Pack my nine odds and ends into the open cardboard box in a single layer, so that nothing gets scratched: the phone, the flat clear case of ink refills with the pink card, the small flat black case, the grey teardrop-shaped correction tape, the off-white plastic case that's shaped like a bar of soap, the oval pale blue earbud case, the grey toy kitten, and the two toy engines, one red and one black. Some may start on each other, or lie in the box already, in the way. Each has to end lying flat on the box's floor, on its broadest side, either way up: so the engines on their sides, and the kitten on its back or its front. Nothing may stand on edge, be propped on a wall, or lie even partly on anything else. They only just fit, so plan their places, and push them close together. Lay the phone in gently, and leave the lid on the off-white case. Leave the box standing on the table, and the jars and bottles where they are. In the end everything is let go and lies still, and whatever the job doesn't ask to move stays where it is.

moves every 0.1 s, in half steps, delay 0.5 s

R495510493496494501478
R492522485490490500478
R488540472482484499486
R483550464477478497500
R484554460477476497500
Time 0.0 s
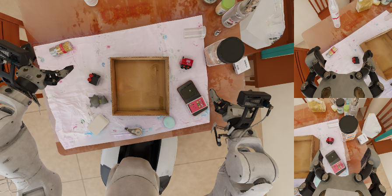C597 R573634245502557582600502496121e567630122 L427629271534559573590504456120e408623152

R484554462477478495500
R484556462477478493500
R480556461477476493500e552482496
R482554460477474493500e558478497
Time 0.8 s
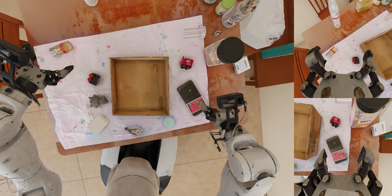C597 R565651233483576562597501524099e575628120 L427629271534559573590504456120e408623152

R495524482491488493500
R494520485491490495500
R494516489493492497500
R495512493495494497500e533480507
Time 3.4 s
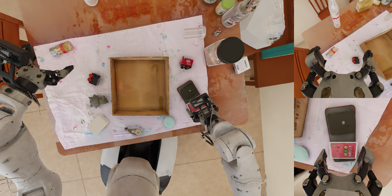C597 R560678223478589539587500548087e595618123 L427629271534559573590504456120e408623152

R502488500
R500476500
R500456502
R500444502
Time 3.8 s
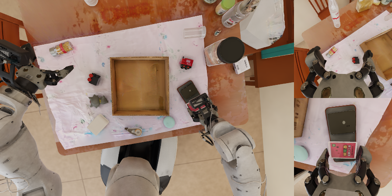C597 R560678223478589539587500549087e595618123 L427629271534559573590504456120e408623152

R501462504
R501486504
hold
hold
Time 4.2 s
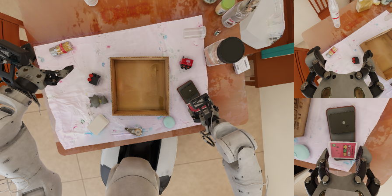C597 R560674223478590538587500549087e596617124 L427629271534559573590504456120e408623152

R470480502500490500490
R442462505500480500490
R411444511502470502490
R399438513502466502490e503496572
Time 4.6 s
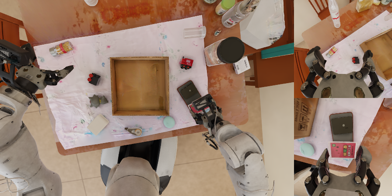C597 R560669223478589539587500549087e596617125 L427629271534559573590504456120e408623152

R403450514502466502490e507488574
R423470514502470498490
R427482511502474500490
R448488506502484502490e504486542
R450496505500482500490e509480545
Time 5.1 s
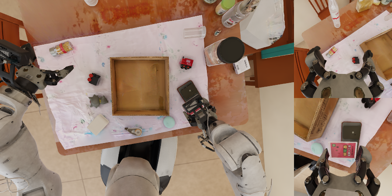C597 R545660224471590534577501564087e595618133 L427629271534559573590504456120e408623152

R445500508500476498490
R425498509500472500490
R450498503500484500490e494486543
R450498503500484500490e499480547
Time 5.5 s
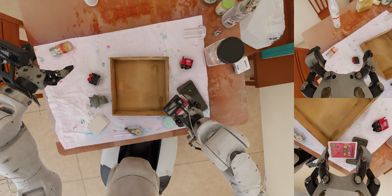C597 R530656226465589529565500576087e593617145 L427629271534559573590504456120e408623152

R443502509502478498490
R423500510502472502490
R448498506500482502490e488482544
R450500505500484500490e491476548
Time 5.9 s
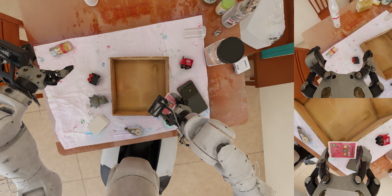C597 R519656227462589523553501585087e591615154 L427629271534559573590504456120e408623152

R443502509502478498490
R422502506500472500490
R450500503500484500490
R452502505500484500490e480476543
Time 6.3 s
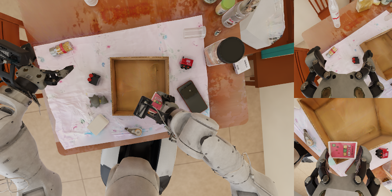C597 R507656228458589518540500592087e587613163 L427629271534559573590504456120e408623152

R438504507500478500490e470468553
R427500509502472500490
R452500505500484500490
R450498503500484500490
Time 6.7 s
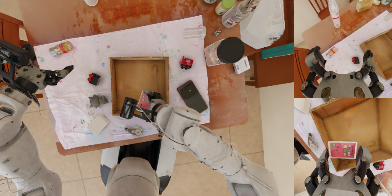C597 R496656229457589512526499597087e582610172 L427629271534559573590504456120e408623152

R436498506500478500490e452472542
R446494502500482502490e463470538
R465510507500486500490
R464526505500486498490
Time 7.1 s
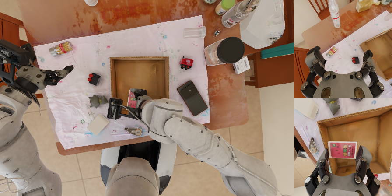C597 R485657230456589506512499599087e575606180 L427629271534559573590504456120e408623152

R472546500500492498490
R488558500
R499548496
R497538492
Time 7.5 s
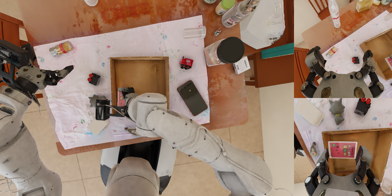C597 R475658231455589500500500600087e568603185 L427629271534559573590504456120e408623152

R495536495
R497538494
R497532494
R497520494
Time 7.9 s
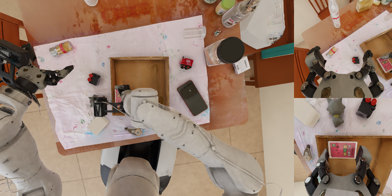C597 R473667232456590499497499600087e563604186 L427629271534559573590504456120e408623152

R497516494
R497516496
R497514494
R491510495
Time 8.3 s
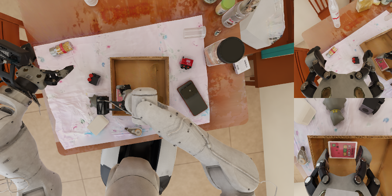C597 R472673232456590499497499600087e562606185 L427629271534559573590504456120e408623152

R485506494
R485504494
R491506495
R495508497
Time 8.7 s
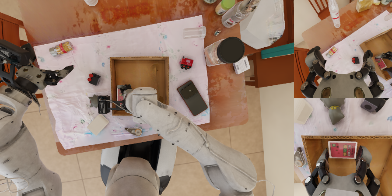C597 R473676232456590499497499600087e561606184 L427629271534559573590504456120e408623152

R497506496
R497504496
R495502497
R495502497
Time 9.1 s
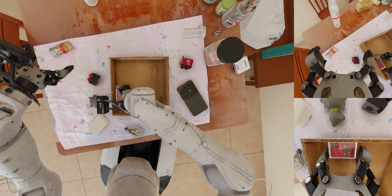C597 R471676232456590499496499600087e560607184 L427629271534559573590504456120e408623152

R495500495
R497500494
R497500496
hold
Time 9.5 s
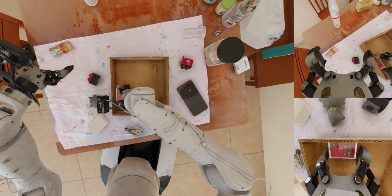C597 R471677232456590499497500600087e560607184 L427629271534559573590504456120e408623152

hold
hold
R500500500500500502514
R500500500500500502506
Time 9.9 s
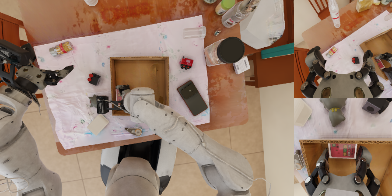C597 R470677231456590499496500600087e559607184 L427629271534559573590504456120e408623152

hold
hold
hold
hold
hold
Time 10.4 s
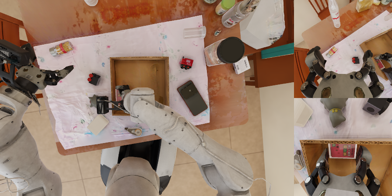C597 R470677231455589499496500600094e560607184 L427629271534559573590504456120e408623152

R500480500
R500458500
R496434517500494500500
R493420531502490500500
R488454544504486499460
R487494546502484500460
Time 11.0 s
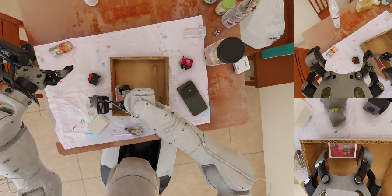C597 R470676231455589498496500600092e560606185 L427629271534559573590504456120e408623152

R491522548500484498460
R491524548500484498460
R492524540500488498467
R497526531500490498482e446456520
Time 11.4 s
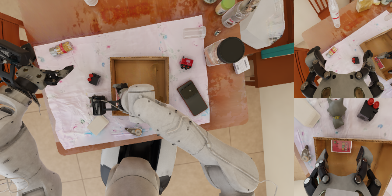C597 R469665235455589495489499599080e557602188 L427629271534559573590504456120e408623152

R497524519500494498495e462458518
R509520519503496495500
R505514509
R505510505
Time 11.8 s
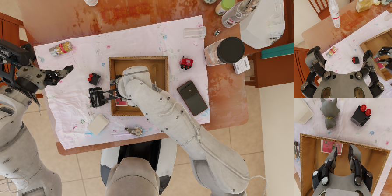C597 R467669243456589490477500597021e547596192 L427629271534559573590504456120e408623152

R501508504
R498508502
R502510500
R499510496
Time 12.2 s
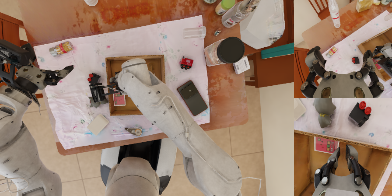C597 R466673246456589488474500597016e540591194 L427629271534559573590504456120e408623152

R500508484
R502504473
R501500467e542492510
R499500468e536488509
